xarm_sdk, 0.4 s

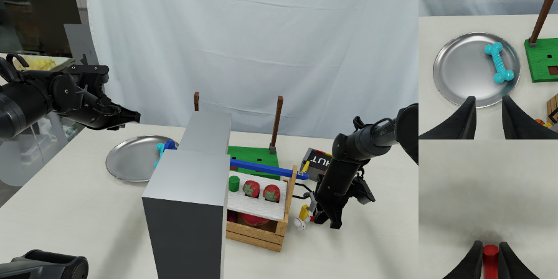R 324 -213 16, -1 9 -100, -100 -5 1, 12. L 290 293 267, 74 4 -67, 5 -100 0, 22. Camera -176 -22 566, 81 17 -56, 20 -98 0
right.set_servo_cartesian([324.4, -212.8, 16.0, 179.5, 5.2, -87.0])
right.set_gripper_position(106)
left.set_servo_cartesian([289.5, 292.6, 266.9, 179.8, -48.1, 3.2])
left.set_gripper_position(183)

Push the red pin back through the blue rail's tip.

right.set_servo_cartesian([325.5, -213.7, 24.1, 179.8, 5.1, -87.1])
right.set_gripper_position(0)
left.set_gripper_position(191)
